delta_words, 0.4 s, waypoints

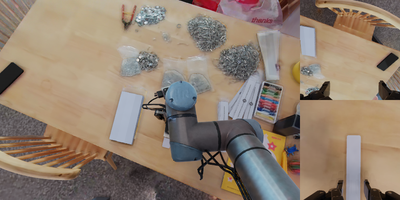R 60 782 163, -1 100 0, -97 0 26, 40. L -421 398 118, 4 88 47, -100 2 5, 87. Camera 814, -3 95 31, 100 3 0

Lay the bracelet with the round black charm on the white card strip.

R right 91 up 24 away 119 tipaway 3 cw 4 tipright 5 open 1
